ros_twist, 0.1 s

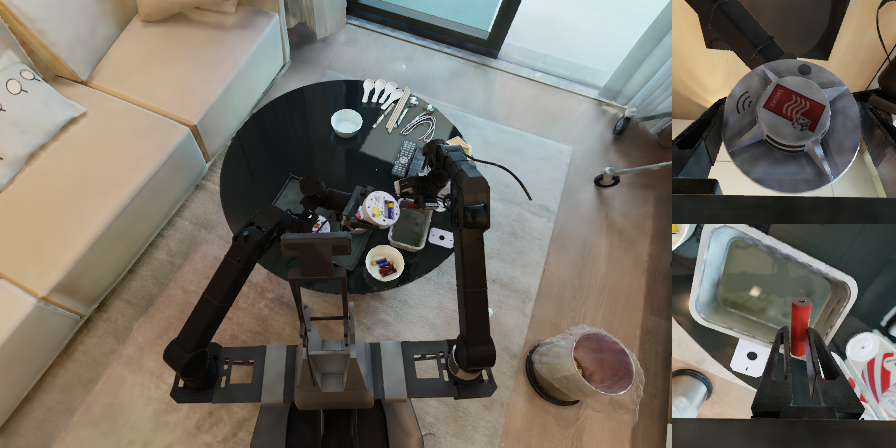R 447 -268 132, 1 23 -97, 100 7 2, 13. L 340 -133 276, -39 -90 19, 91 -41 -10, 95. Camera -144 -14 1129, 47 -1 -88, -2 -100 0

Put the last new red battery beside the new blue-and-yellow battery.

right_twist: {linear: {x: -0.104, y: 0.050, z: 0.249}, angular: {x: 0.24, y: -0.47, z: 1.49}}
right_gripper: {position: 0.000}
left_twist: {linear: {x: 0.000, y: 0.000, z: 0.000}, angular: {x: 0.00, y: 0.00, z: 0.00}}
left_gripper: {position: 0.053}
